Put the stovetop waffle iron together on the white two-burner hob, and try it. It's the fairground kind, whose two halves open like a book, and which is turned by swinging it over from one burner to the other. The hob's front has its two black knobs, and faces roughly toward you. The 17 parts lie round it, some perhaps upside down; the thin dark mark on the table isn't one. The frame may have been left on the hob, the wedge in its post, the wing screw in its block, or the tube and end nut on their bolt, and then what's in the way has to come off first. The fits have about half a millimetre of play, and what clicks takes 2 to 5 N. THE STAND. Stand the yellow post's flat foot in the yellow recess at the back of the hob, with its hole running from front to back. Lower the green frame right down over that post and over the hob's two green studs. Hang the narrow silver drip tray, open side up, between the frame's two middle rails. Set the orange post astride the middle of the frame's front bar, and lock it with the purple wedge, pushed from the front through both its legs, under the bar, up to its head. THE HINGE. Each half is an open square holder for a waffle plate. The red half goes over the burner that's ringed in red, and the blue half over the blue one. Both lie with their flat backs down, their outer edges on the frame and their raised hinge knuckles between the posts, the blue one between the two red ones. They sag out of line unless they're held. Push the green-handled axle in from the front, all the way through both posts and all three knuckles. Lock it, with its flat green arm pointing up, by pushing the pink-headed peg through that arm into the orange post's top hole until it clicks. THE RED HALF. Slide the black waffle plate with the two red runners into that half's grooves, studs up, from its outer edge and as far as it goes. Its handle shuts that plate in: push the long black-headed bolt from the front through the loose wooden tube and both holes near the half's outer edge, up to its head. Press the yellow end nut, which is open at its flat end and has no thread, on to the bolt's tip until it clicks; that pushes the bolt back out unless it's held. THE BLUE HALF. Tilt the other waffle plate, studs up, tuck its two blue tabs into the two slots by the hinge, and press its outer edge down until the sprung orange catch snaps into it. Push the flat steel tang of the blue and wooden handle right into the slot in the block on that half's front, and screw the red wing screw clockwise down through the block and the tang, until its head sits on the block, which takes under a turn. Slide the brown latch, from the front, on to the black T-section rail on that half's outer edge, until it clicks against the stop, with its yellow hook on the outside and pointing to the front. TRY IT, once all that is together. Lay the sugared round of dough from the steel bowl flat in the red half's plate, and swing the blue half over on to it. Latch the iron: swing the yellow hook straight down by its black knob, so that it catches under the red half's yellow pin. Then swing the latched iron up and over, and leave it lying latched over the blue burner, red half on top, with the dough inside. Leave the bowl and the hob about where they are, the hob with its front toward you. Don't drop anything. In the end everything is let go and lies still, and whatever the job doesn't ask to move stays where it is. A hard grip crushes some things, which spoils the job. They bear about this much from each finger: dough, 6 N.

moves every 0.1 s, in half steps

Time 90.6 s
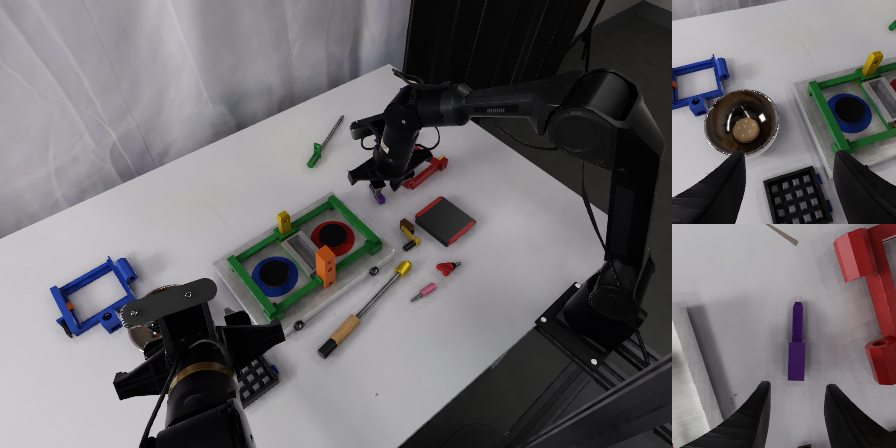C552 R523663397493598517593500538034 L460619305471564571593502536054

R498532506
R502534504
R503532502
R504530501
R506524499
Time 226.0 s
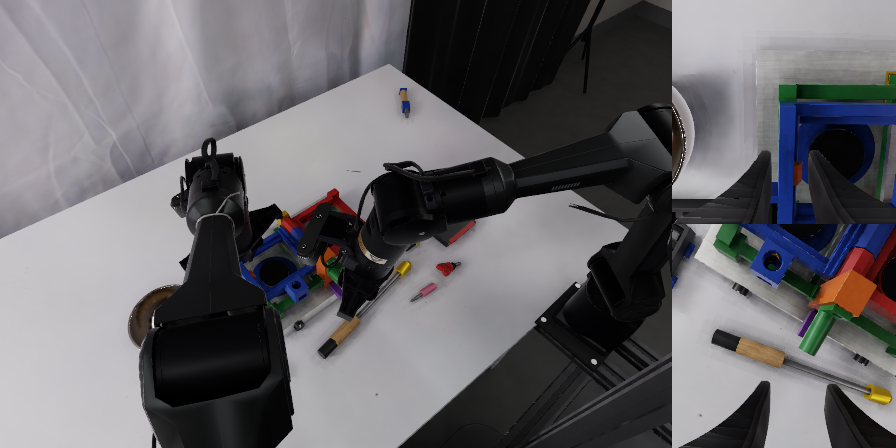C552 R507641331482597518536489593035 L460650347492599513577497563023

R529484474515452496500
R528486476516452495500
R529490482516450495500
R530494487515450494500
R531502496513452492500
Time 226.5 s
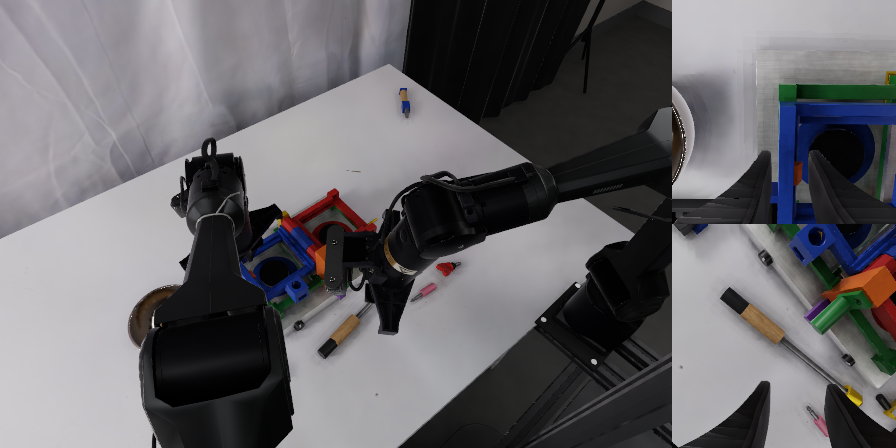C552 R513638328479595521504479598035 L460650347492599513577497563023

R532508501512452491500
R536516509510452487500
R539524514508452486500
R545536526504454481500
R551548536501458478500
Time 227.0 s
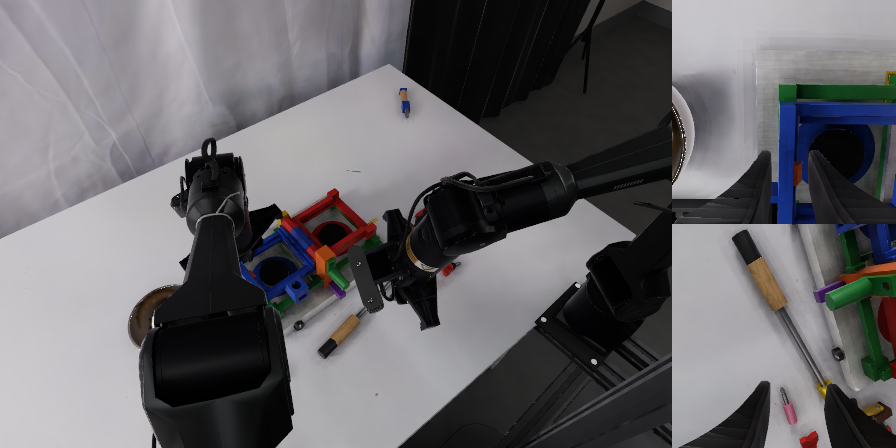C552 R521643332483596521470474592035 L460650347492599513577497563023

R536538525496472485500
R536540525492478487500
R540544527488482486500
R546554535486480482500
R550554533485482484500
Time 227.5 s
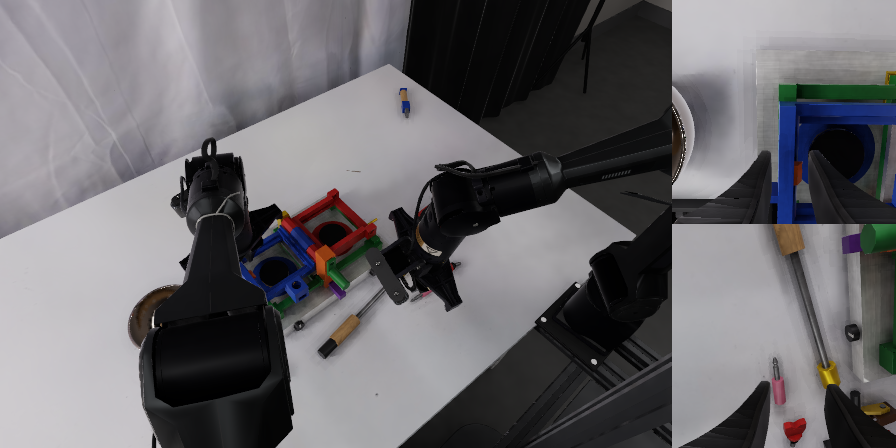C552 R530652340492599515453483587035 L460650347492599513577497563023

R546550525484484488500
R541544518486488489500
R532536514486490492500
R523526510489494494500
R521524506491494496500
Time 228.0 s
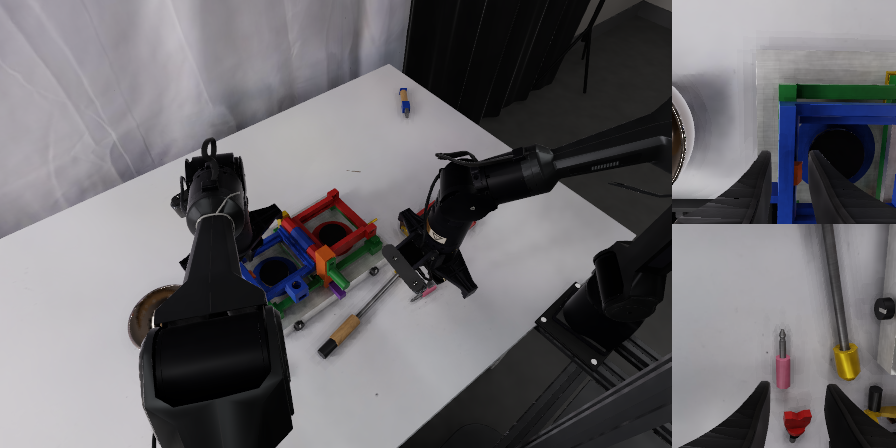C552 R537658345497600507446493584035 L460650347492599513577497563022

R520522503491496496500
R520522500491496496500
R517520500492498497500
R516518499492498497500
R516518499492498497500
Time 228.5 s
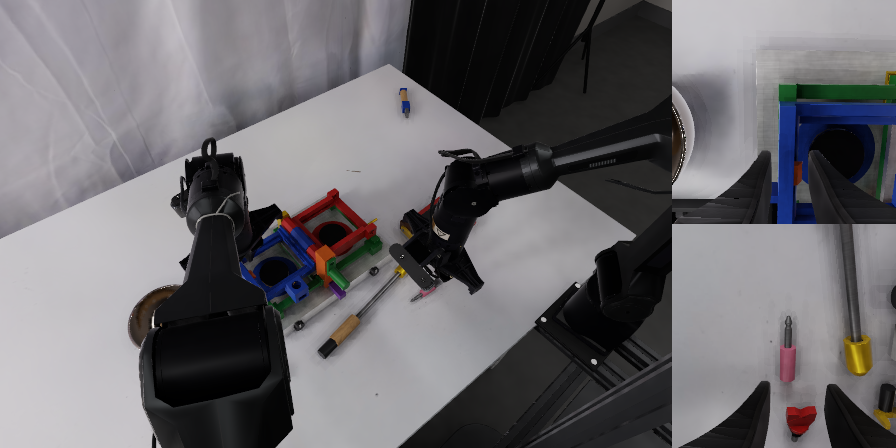C552 R540661346498600503444496583035 L460650347492599513577497563022

R516518499492498497500
R512516497492500497500
R506512495495500496500
R505510494
R503510492
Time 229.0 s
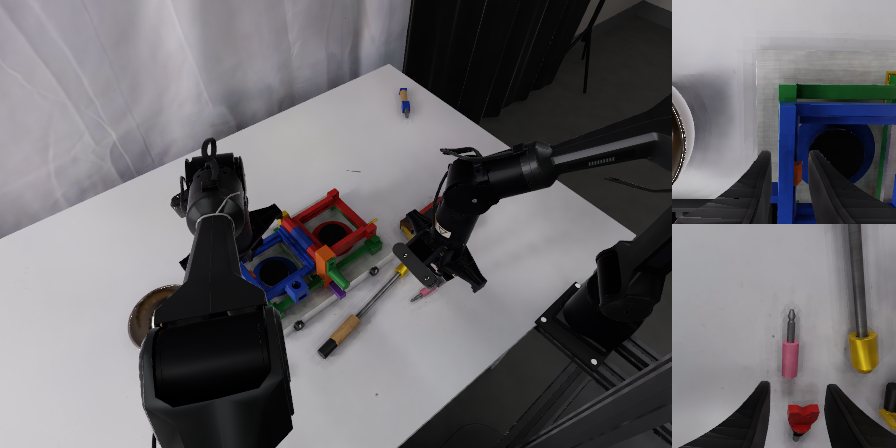C552 R541662347498600502443498582035 L460650347492599513577497563022

R503510492
R503508492
R503508492
R502504494
R502504497
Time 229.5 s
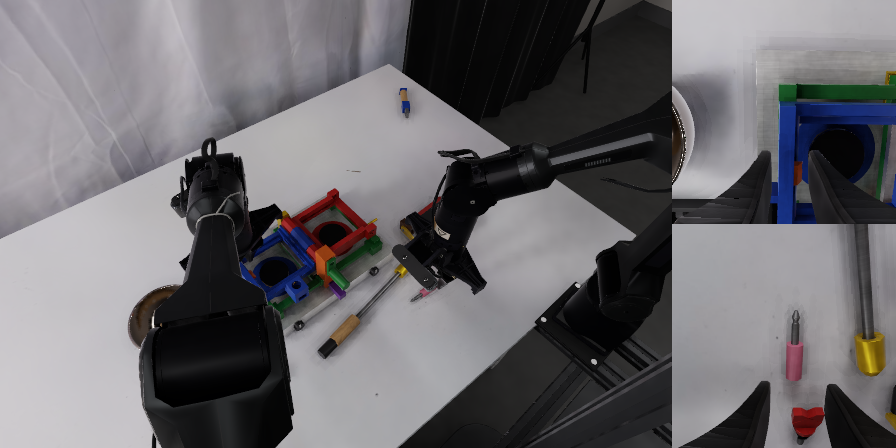C552 R541663346500600501444499583035 L460650347492599513577497563022

hold
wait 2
R498512499
R497526498500498500500
R498534499
R498532499
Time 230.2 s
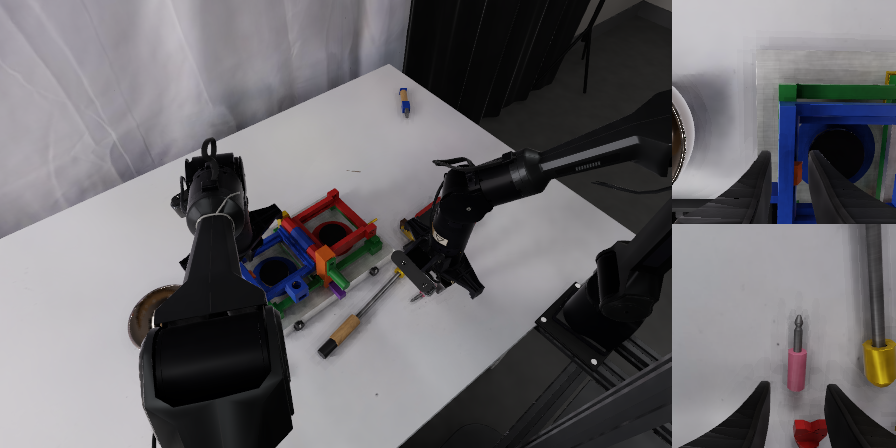C552 R542667346500600500443500582035 L460650347492599513577497563022

R498520499
R498518499
R498516499
R498516499
R498516499
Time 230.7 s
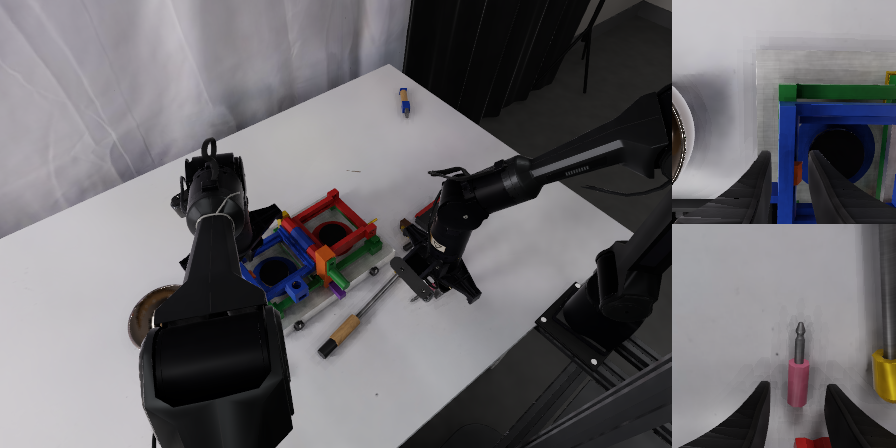C552 R542670346500600500443500582035 L460650347492599513577497563022

R498518499
R498518499
R498512499
R498506499
hold
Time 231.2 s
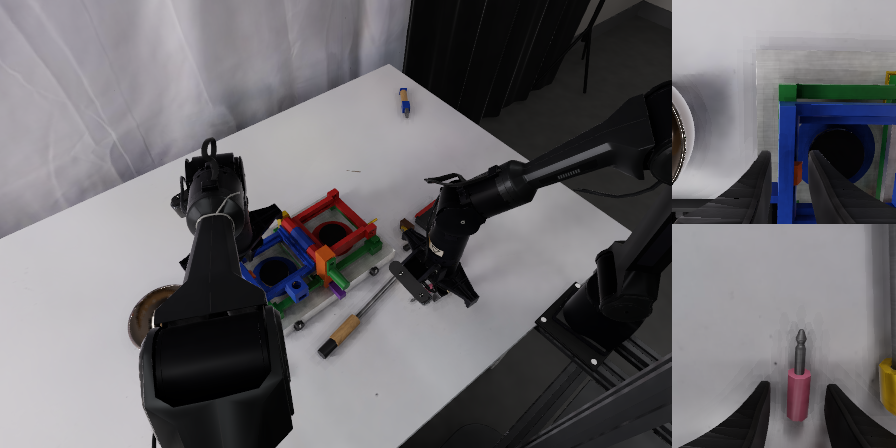C552 R541673346500600500443500582035 L460650347492599513577497563022

hold
hold
R500500500500498500465
R500500500500498500465
R500500500500498500480
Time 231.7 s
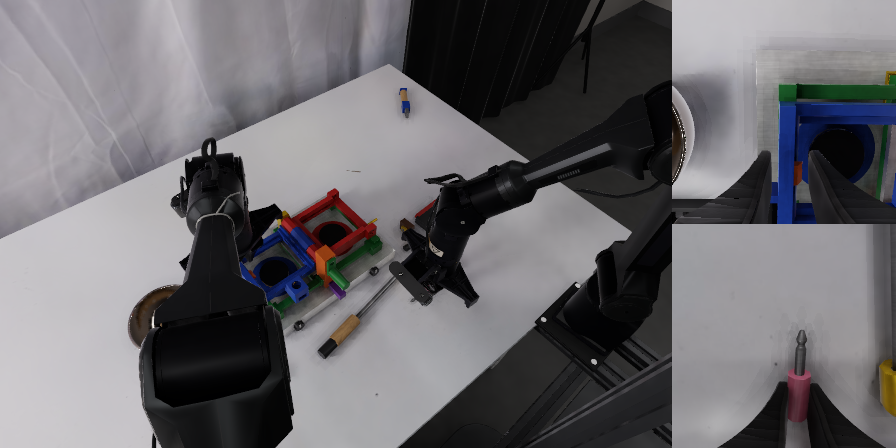C552 R541673346500600500443500582012 L460650347492599513577497563022

R500500500500500500489
R500500500500500500489
R500500500500500500489
R500484503
R502468504500502500490
R501454506
R498444506502502501490
R496458505
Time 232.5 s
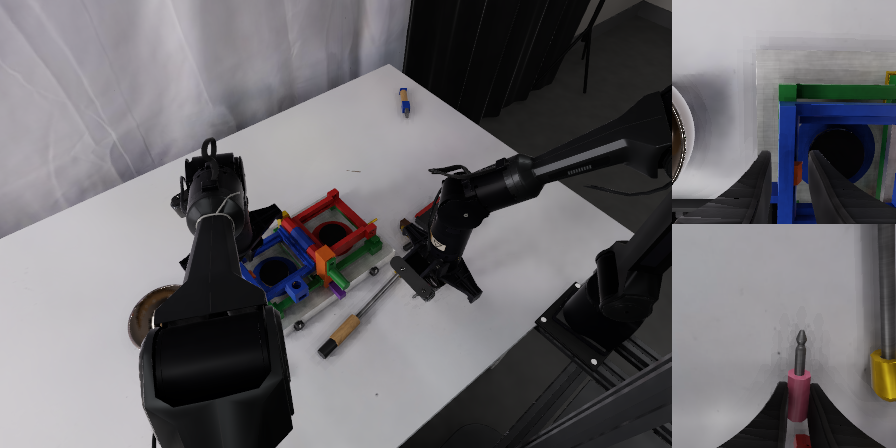C552 R541669346500600500442500582013 L460650347492599513577497563022

R498472506
R499484504
R498486506
R496486505
R496486505
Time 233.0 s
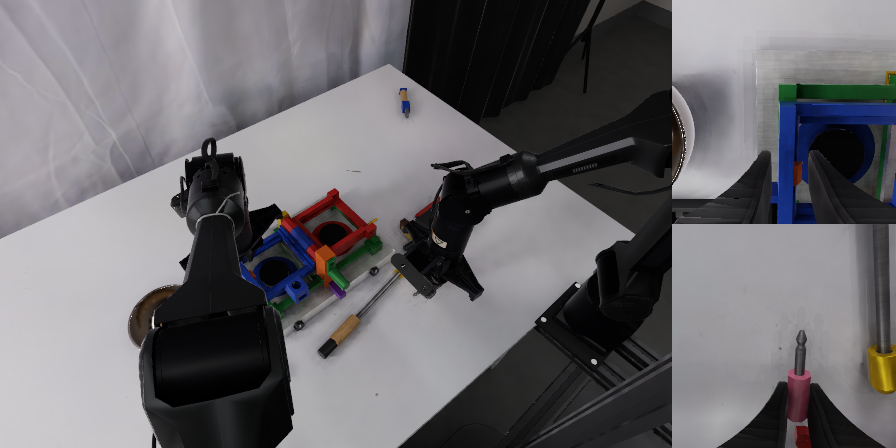C552 R541667346500600500443500582013 L460650347492599513577497563022

R496488505
R499494504
R499498504
hold
hold
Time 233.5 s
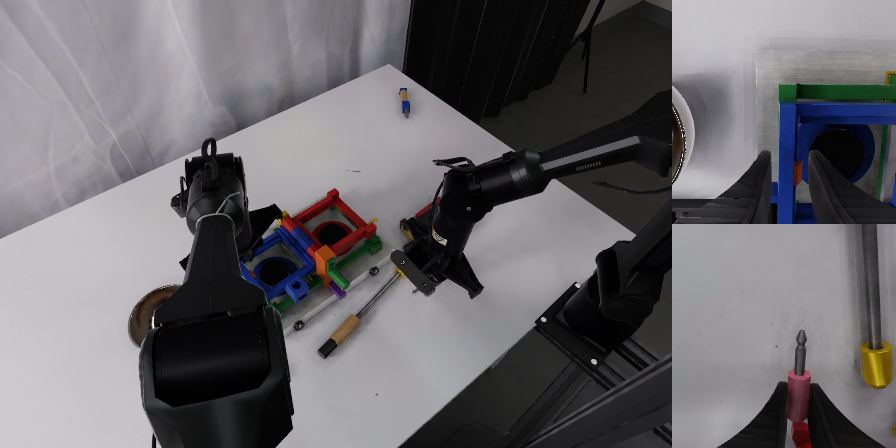C552 R541666346499600500443499582013 L460650347492599513577497563022

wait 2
R495498494495510504490
R490494487491522506490
R483490480485532506490
R476488472481540508490
R473484470478542509490
R471484468476544509490
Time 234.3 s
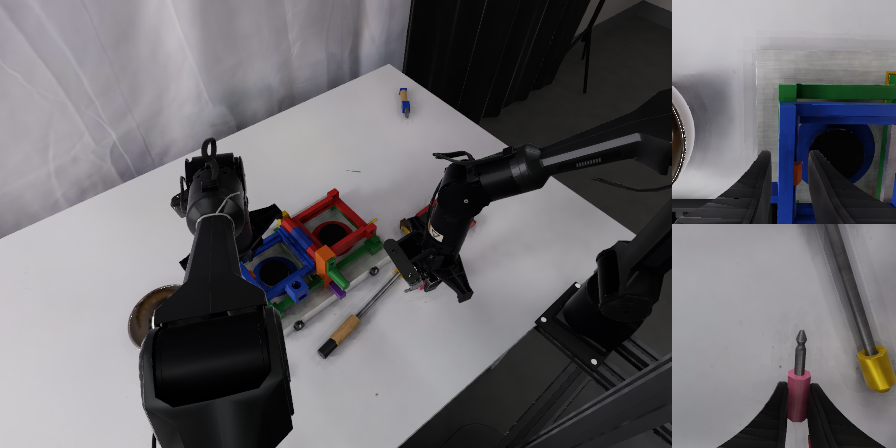C552 R538664343494600492463505593013 L460650347492599513577497563022

R470482470476544509490
R468480469476544509490
R467478470474544508490
R467476470474544508490
R466474472472542507490
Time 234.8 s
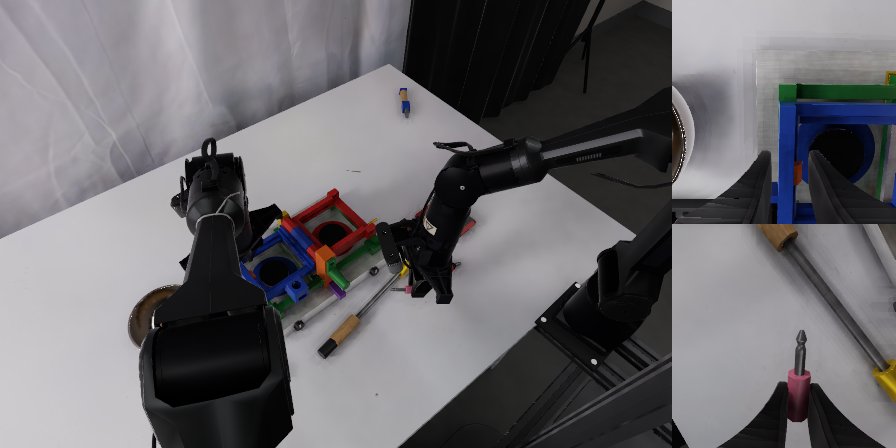C552 R532660338485597480491519598013 L460650347492599513577497563022

R465474474472542507490
R464472475471542508490
R462472474471542508490
R461472476470540507490
R460470477470540507490
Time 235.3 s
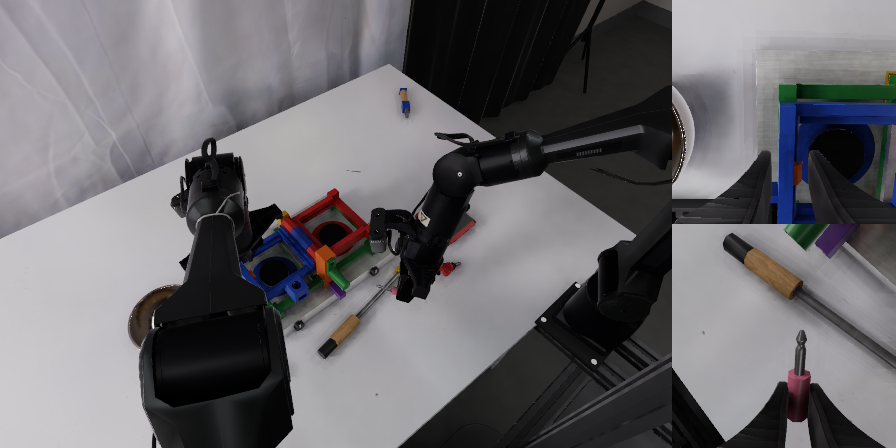C552 R525655334474591468517537592013 L460650347492599513577497563022

R460468480470540507490
R459470482469540504490
R458468483468540506490
R455468486468538506490
R457474488466538505490
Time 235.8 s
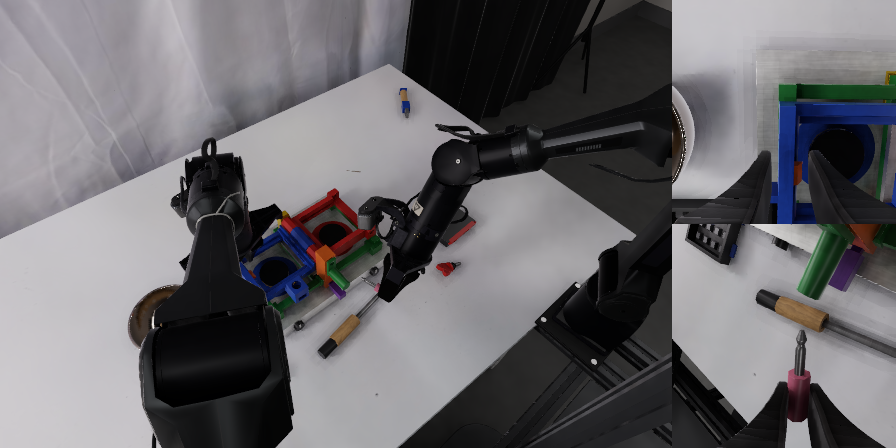C552 R518650331462584461536552577013 L460650347492599513577497563022

R456478492466538505490
R458494496466538505490
R457506500469538504490
R470512503479528502490
R476516509486522499490
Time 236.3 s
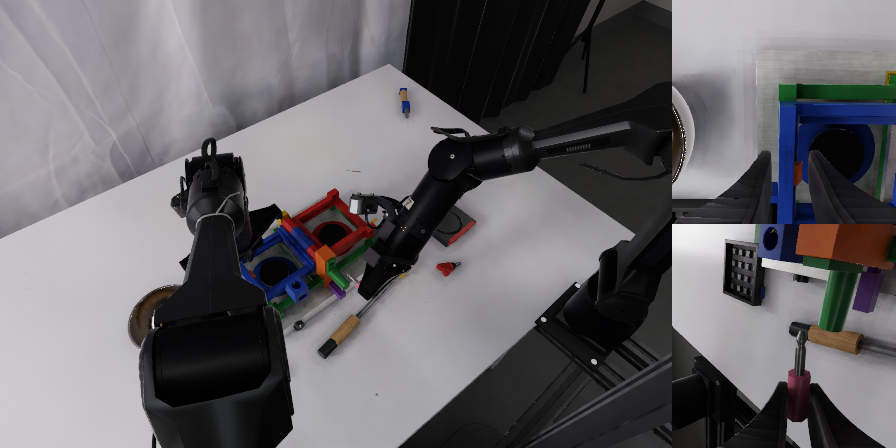C552 R510647330449573455550568554013 L460650347492599513577497563022

R479516512488518499490
R480516513488516499490
R482514514491512498490
R482512517496508499490
R482508517
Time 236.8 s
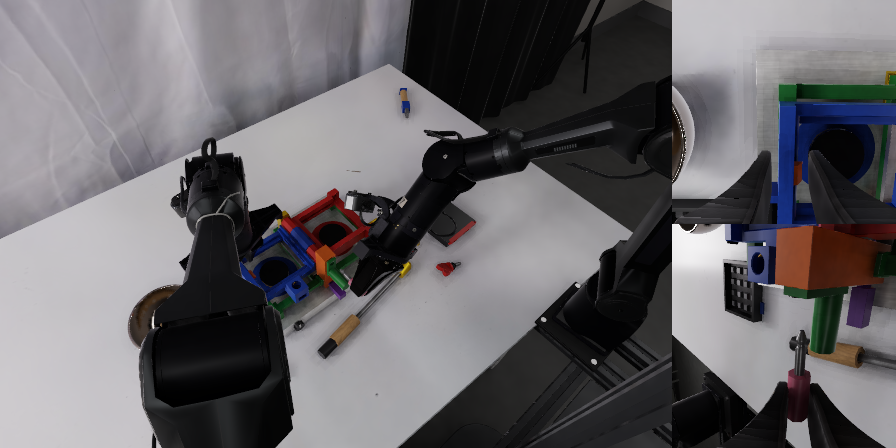C552 R507648332446571455554570546013 L460650347492599513577497563022

R482506517
R488506513
R492508507
R496508502
R497508500
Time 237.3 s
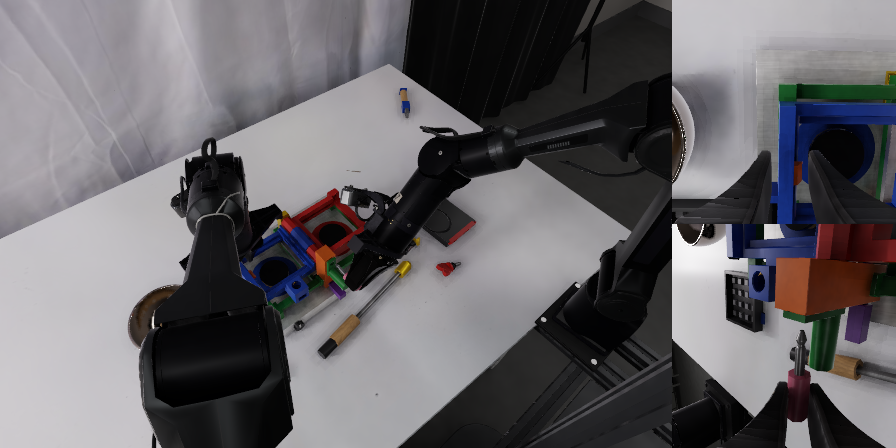C552 R505648334445571456554570546013 L460650347492599513577497563022

R497506500
R498506499
R498506499
hold
hold
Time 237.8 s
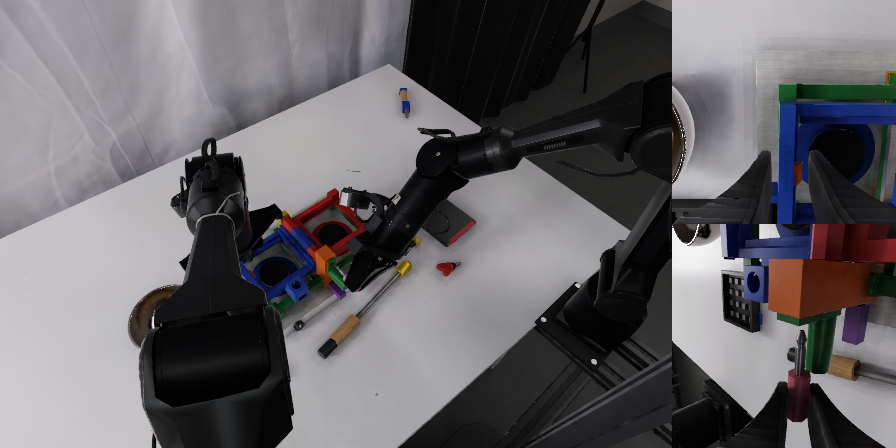C552 R505649334446571456555570545013 L460650347492599513577498563022

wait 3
R500498497
R499496494
R499496494
R501496496
R500496497
R500496497
R500496497
R500496497
hold
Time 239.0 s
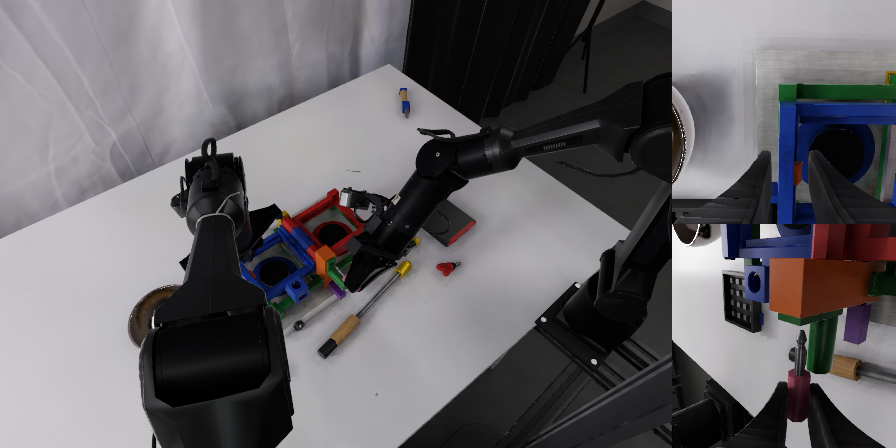C552 R505649334445571456555570545013 L460650347492599513577498563022

hold
hold
hold
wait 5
R498500506498500499490
R494500511
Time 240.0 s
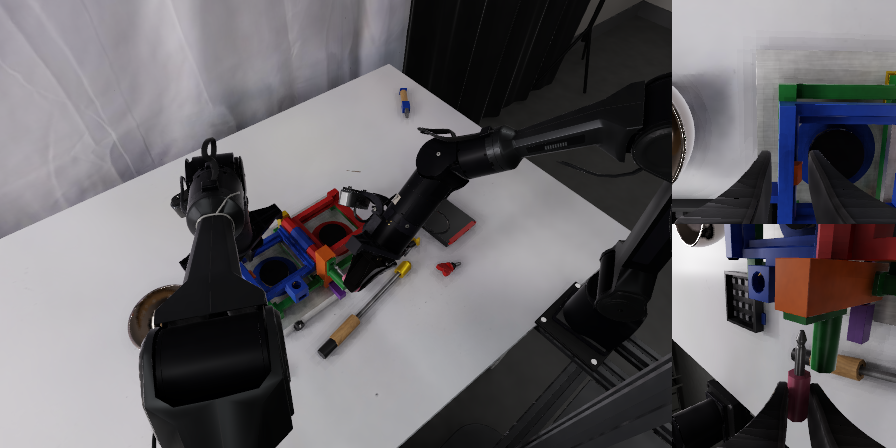C552 R505648334445571456555571545013 L460650347492599513577498563022

R493502512
R494506511
R497510510
R496512512
R494512515
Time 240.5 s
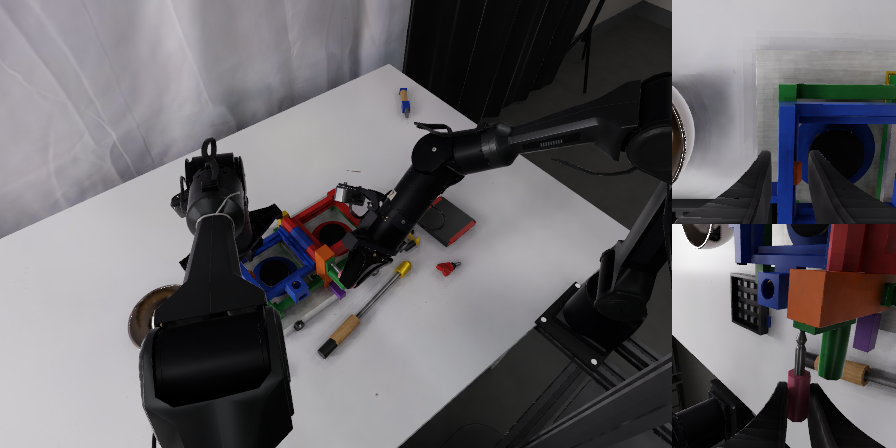C552 R503647334445570455554571545013 L460650347492599513577498563022

R491512518
R493510520
R494510518
R497510518
R497510518
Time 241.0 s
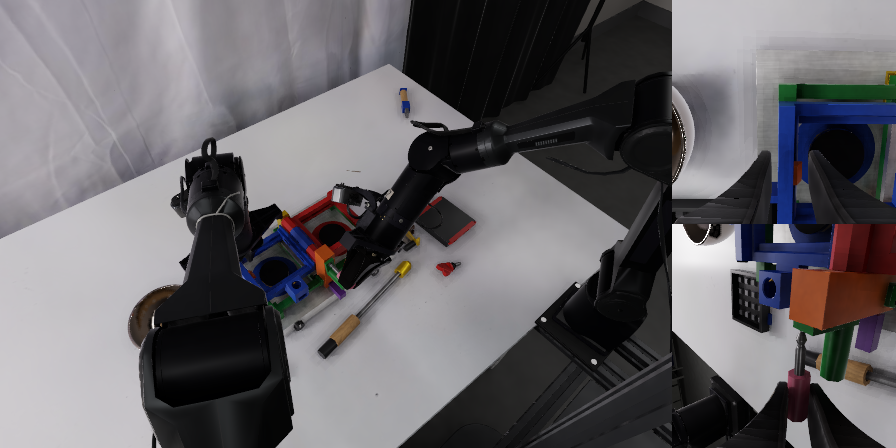C552 R503647334446570453554571545013 L460650347492599513577498563022

R497510518
R497510518500506500490
R495510516
R496508515
R495506514502506501490
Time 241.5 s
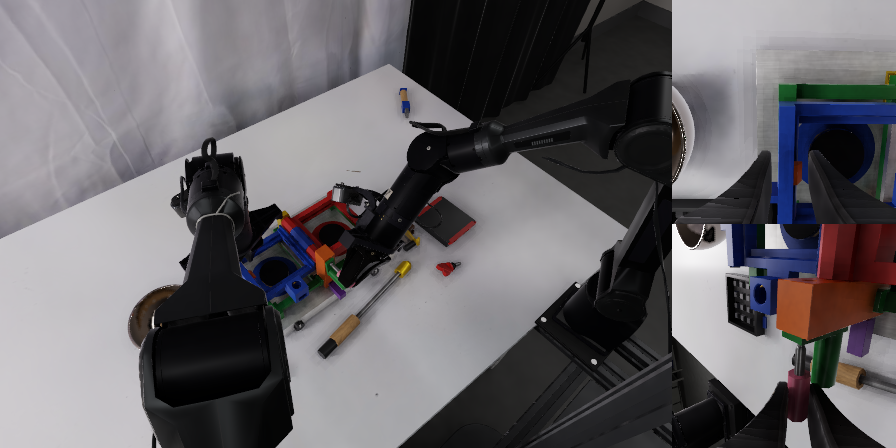C552 R503648336447571454555571545013 L460650347492599513577498563022

R497500508
R502500491
R505500486
R504500488
R504500488
